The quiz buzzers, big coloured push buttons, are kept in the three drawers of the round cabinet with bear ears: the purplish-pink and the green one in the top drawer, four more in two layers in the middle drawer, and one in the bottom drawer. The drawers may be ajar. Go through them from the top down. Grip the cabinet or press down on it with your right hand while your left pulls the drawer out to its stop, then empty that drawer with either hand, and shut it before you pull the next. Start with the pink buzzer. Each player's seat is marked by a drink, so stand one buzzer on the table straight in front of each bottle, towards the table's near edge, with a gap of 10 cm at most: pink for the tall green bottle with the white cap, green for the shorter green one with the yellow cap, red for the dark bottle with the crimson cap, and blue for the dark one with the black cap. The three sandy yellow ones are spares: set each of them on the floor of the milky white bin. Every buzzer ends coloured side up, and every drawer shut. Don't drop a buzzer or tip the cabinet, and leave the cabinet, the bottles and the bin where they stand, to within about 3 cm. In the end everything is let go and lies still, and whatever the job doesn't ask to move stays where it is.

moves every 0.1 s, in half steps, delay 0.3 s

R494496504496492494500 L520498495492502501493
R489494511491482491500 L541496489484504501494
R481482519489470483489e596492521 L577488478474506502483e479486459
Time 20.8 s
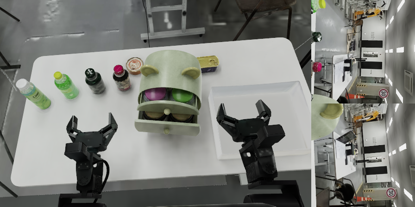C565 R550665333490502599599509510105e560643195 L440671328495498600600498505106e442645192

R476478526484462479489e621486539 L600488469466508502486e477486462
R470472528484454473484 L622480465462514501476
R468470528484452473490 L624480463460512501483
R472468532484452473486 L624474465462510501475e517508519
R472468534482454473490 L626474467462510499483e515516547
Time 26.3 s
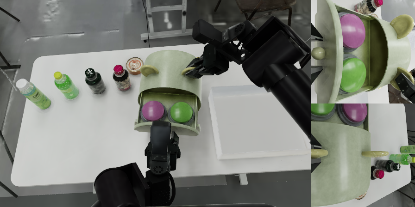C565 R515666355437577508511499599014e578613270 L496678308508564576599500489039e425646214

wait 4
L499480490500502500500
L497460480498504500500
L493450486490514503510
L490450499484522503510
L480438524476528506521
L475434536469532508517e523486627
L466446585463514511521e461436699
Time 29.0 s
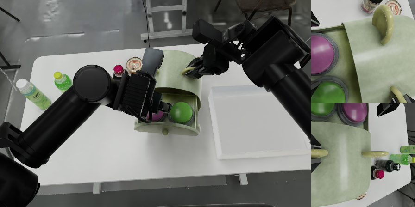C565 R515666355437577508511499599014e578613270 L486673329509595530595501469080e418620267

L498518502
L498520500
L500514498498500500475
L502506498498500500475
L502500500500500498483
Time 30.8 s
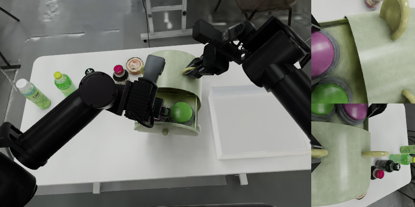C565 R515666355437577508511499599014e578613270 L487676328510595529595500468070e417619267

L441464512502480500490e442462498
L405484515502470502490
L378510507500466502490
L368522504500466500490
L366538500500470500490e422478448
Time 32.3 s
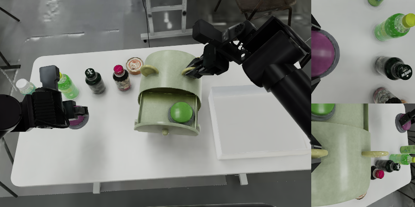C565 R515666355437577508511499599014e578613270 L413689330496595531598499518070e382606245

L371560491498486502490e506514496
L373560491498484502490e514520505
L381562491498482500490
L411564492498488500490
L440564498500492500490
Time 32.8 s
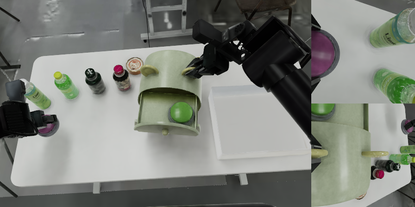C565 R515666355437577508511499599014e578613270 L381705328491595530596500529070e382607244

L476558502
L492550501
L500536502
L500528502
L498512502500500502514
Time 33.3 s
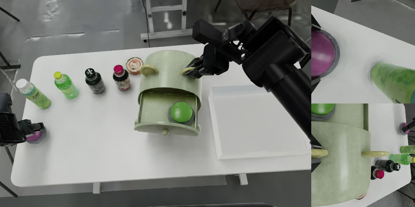C565 R515666355437577508511499599014e578613270 L368721327490595529594499535070e389613250

L500502502500500502512
L500498502500500500509
hold
hold
hold
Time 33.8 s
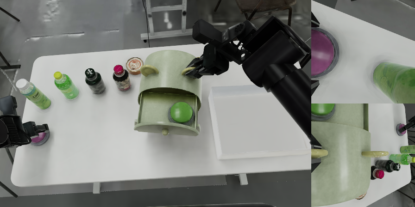C565 R515666355437577508511499599014e578613270 L368724328489595529594500535080e393615252

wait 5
L500480500
L500460500
L502436502
L512424499502504500500
L554422502504514500500
L590430499504522500500
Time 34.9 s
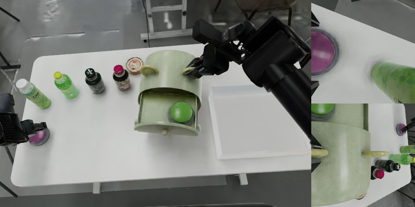C565 R515666355437577508511499599014e578613270 L368717327489595528593500536080e388612249

L618436499504530500500
L618438497504530500500
L624436499504530500500
L622436499504530500500
L623434503506530498500e504508504
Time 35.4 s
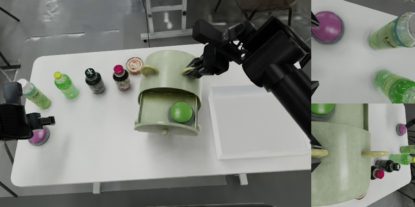C565 R515666355437577508511499599014e578613270 L391699328495594533599499517080e380605241

L621432505506528500500e511514509
L627434503506528500500
L629434503506530498500
L625432507506530498500
L625432505506528500500
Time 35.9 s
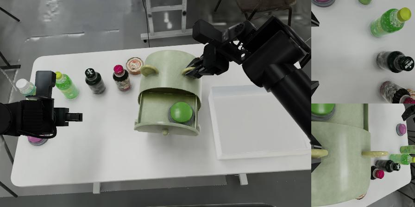C565 R515666355437577508511499599014e578613270 L418685327502593535600500494080e380605242

L629436505506528500500
L631442504504528500500
L635454502502524500500
L636464500500522500500
L638480496498518500500
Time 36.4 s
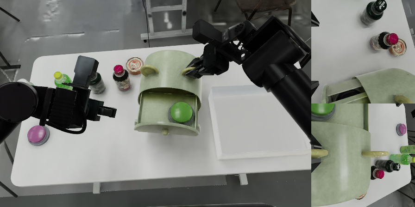C565 R515666355437577508511499599014e578613270 L454668327513592536594500467080e391609255

L638490498496516502500e601518561
L640496494494514502500e607510558
L642498494494514502500
L618504497496512502500
L598508499496512502500
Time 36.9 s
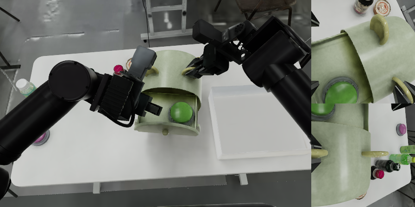C565 R515666355437577508511499599014e578613270 L485663326517593532588500453080e410612269

L554520504496510504500
L526528504496508502500e527480518
L502522506e505484510
L496506506
L496500504
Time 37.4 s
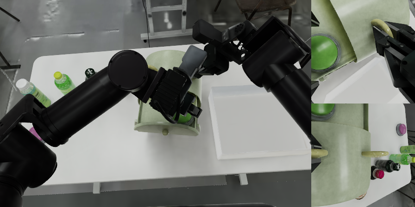C565 R515666355437577508511499599014e578613270 L510667325519595525583499444080e430611278

hold
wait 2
L498516502
L500534502
L500540498
L502536496
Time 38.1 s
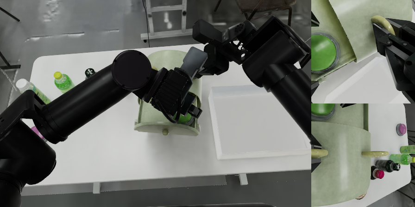C565 R515666355437577508511499599014e578613270 L509668327518595526582500443080e431610278

L504528496
L504524496
L502522496
L502522496
L502514496498500500475e500496502
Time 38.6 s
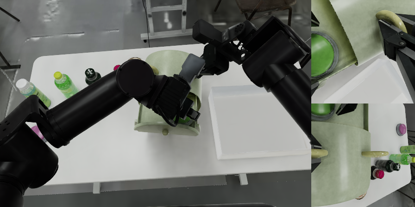C565 R515666355437577508511499599014e578613270 L509676327518595526583500444080e431612277

L502504496498500500475e500492504
L500498502502500502483
L500502500500500502487
L500500500500500500487
L500500498500500500487
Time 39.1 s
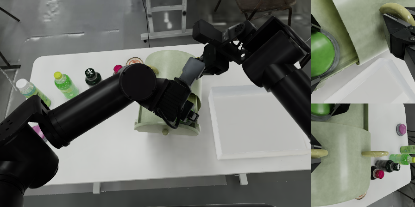C565 R515666355437577508511499599014e578613270 L509679327518595525583500444070e432612277

hold
hold
hold
hold
hold
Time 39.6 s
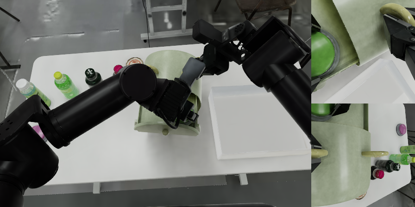C565 R515666355437577508511499599014e578613270 L509679326517595526583500444070e432611278

hold
L500488500
L500474500
L500454504
L501442508
L501436508
L501436508
L489440509
L477444510502496500490
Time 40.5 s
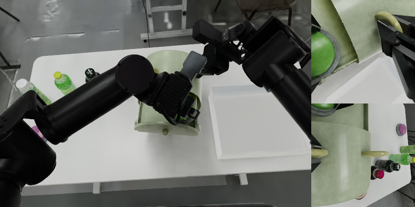C565 R515666355437577508511499599014e578613270 L509670326517595525583500444070e430609279

L437466513502486500490
L407486513502480500490e414486482
L377504513500476500490e397486469
L367506514500476500490
L363510514500472500490
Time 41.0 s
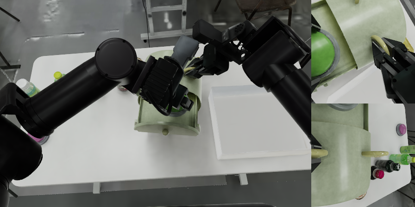C565 R515666355437577508511499599014e578613270 L498659328515595526587500451070e421605278

L367514512500472500490
L370530510500474500490
L370544512500476500490
L378562509500478500490
L384574510500478502490
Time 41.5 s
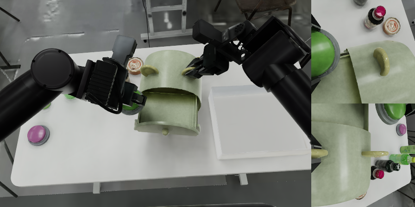C565 R515666355437577508511499599014e578613270 L464662331509595530596500473070e399603267

L388584506498478502490
L390584506498480500490
L388584506498480500490
L390584506498478502490
L390588504498478502490
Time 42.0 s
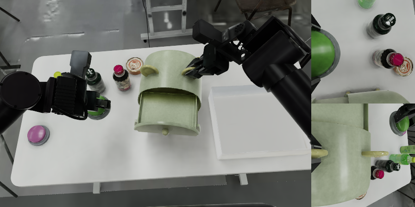C565 R515666355437577508511499599014e578613270 L435681334503595531600499491070e388605256

L392588504498480500490
L390586504498480502490
L394586506500480502490
L424584504498486500490
L448582500498490500490
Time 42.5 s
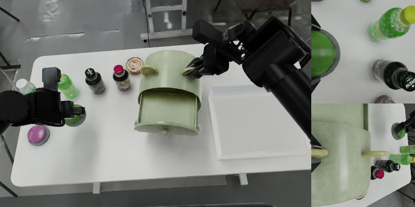C565 R515666355437577508511499599014e578613270 L407702337497595531600500509070e388608253

L480566501e541536515
L494554498e539532513
L504542498
L502532500
L500516500500500502514
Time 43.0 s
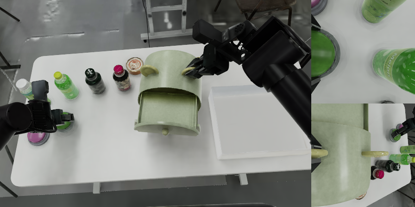C565 R515666355437577508511499599014e578613270 L395720338495595531599500516070e395614256

L502504502500500502512
L502500502500500500509
hold
hold
hold
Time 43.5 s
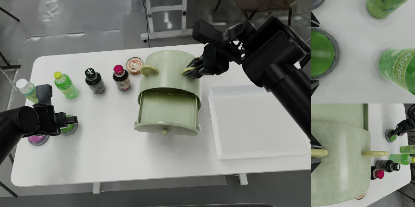C565 R515666355437577508511499599014e578613270 L395724337494595531599500517080e398616257

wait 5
L500478500
L500456500
L504432498502502500500
L513422491504504500500
L554426472512510499494
L589436453516514499494
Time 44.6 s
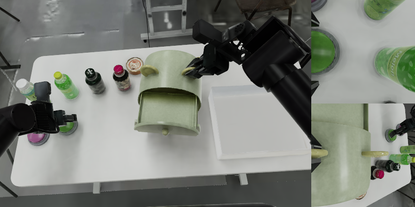C565 R515666355437577508511499599014e578613270 L396718337495595530599500517080e395614255

L613448434518520499490
L617446433520520499493
L619448429518520499490
L617446431518520499493e483502453
L617446431520520499490e491508459
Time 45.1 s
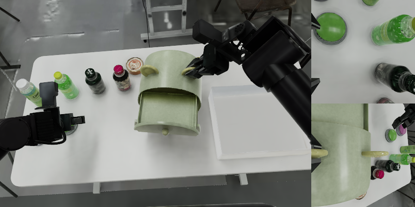C565 R515666355437577508511499599014e578613270 L414700329498590544600499506072e382609241

L619446431520518497493
L621450431518518497491
L624452435518518497494
L632462440518512497491
L636470446516506497494
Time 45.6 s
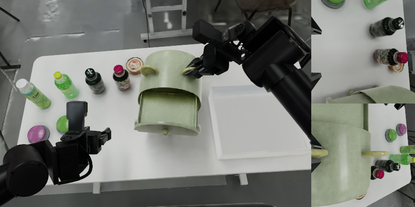C565 R515666355437577508511499599014e578613270 L444685314507580560599500489058e379610232

L645486453514500495492
L646496463514494495495
L628506473510492495494e611594488
L607508486508494495500e605574482
L562508520502496496500
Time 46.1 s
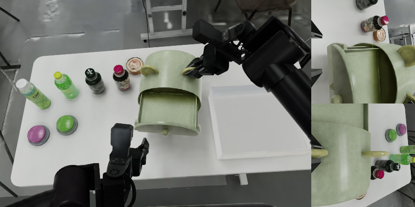C565 R515666355437577508511499599014e578613270 L480677302509567574599502486046e393627231

L529504546
L507496568
L507496566
L506498580e532504532
L507496596e539502539
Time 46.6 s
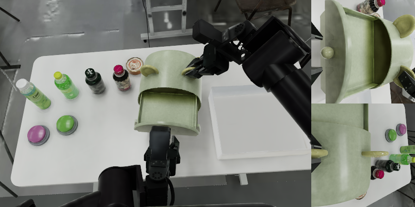C565 R515666355437577508511499599014e578613270 L496678308509565575599500488042e412639234

L505494600
L505494598
L503494574
L500494552
L501496536
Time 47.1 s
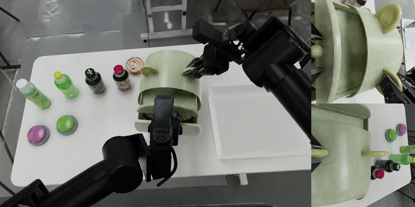C565 R515666355437577508511499599014e578613270 L499678329510565575599500488042e419638243

L500496532
L499498520
L499498508
L498496506
L498496506
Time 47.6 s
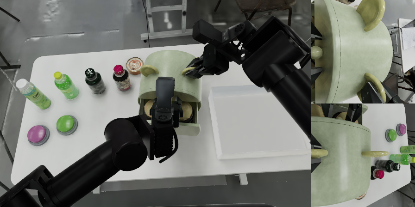C565 R515666355437577508512499599014e578613270 L499678337509565575599500488042e423637248

L498496506
L498496506
L498496506
L496496506
L496496506
L498496506
L498496506
L496496506
L496494506
L495494480
L493494454
L489506407
L487512375
L488532365
L488546369
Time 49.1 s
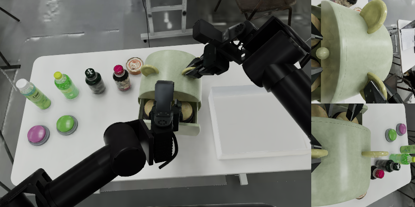C565 R515666355437577508512499599014e578613270 L498677329508564577599500489042e420638243

L491546398e480512423
L493538428e492510440
L496518466
L497508486
hold
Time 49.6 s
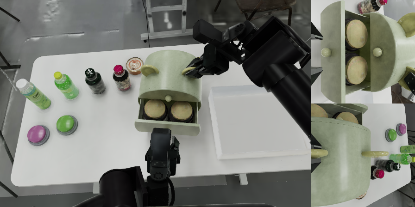C565 R515666355437577508512499599014e578613270 L495684303509564576599500488042e413641228

hold
L499514516
L502528532
L502538548
L504540554
L501532544
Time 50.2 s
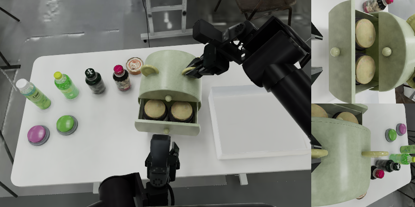C565 R515666355437577508512499599014e578613270 L495689304509565575599500488042e413641226

L500522532
L502518526
L502516526
L499508516502498500466
L498502506502498502465
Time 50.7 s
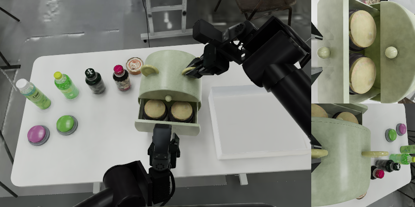C565 R515666355437577508512499599014e578613270 L496697313509565576599500488042e418642230

L500500500500500500477
L500500500500500500488
L500500500500500500488
L500500500500500500488
hold
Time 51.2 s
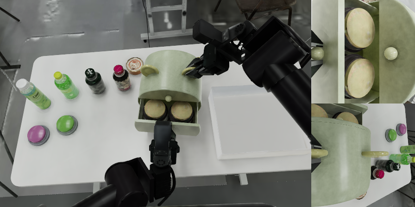C565 R515666355437577508511499599014e578613270 L496697316508564576599500489020e419643230

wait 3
L499500480
L495500460
L495500456
L498500466
L499500482500500500520
L499500492500500500520
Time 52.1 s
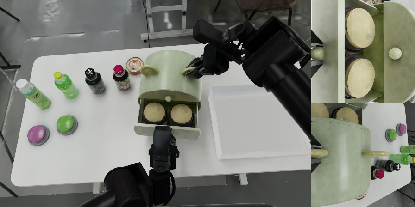C565 R515666355437577508511499599014e578613270 L496697310508564576599500489020e418643228

L500502496500500500516
L498502498498500500505
hold
hold
hold
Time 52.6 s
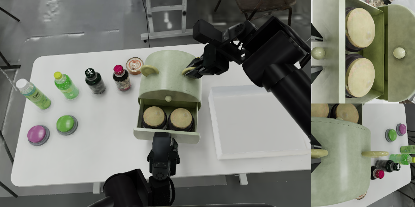C565 R515666355437577508511499599014e578613270 L496697308509564576599500489039e417643226

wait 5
R500500502500500500524 L498488478
R500500502500500500524 L497476456
R508492501500500500519 L486472443
R516484503500502500505 L474472442498504500500
R536464501502504500508 L435480467492508501505
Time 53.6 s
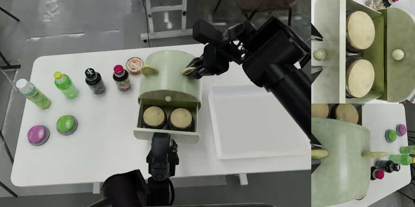C565 R515666355436577507511500599031e579613270 L495695304508564576599500490039e413641225

R550446500502504500508 L405486491488510501505
R552464492504516502510 L377484513490510505507
R543486483504530502506 L377484513490510505505
R542512465502544504508 L401488511492508505505e429434491
R543522457504554506505 L432490509494506502500
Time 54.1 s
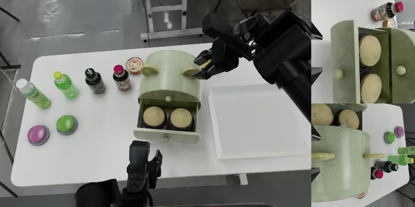C565 R521659354436576509514500599043e583613267 L480690298513569571599499483044e399634221

R544530447502556506507 L468496500
R542530445503558508505 L488500501
R534530447502560506508 L504502496
R524532446500558506506 L502502498
R510528449500558506509 L502502498
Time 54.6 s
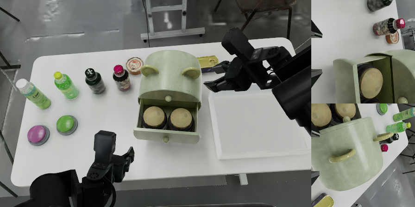C565 R533662344445572542559498580054e589626246 L462687300515573567598500478049e384620221

R506528451498560504506 L502502498
R491528455496560502509 L502502498
R483528457494560502507 L502502498
R473526458494560502510 L502502498
R475528456494560502507
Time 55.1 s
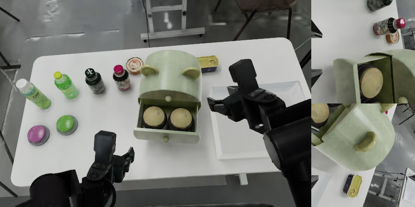C565 R536669333475571565593498538066e572642225 L462687300515573567598500478049e384620221

R475528462492556501508
R471534462488558497505e501500488
R432532475476538498505
R397530488466516497500
R405516511466494497500e496482615
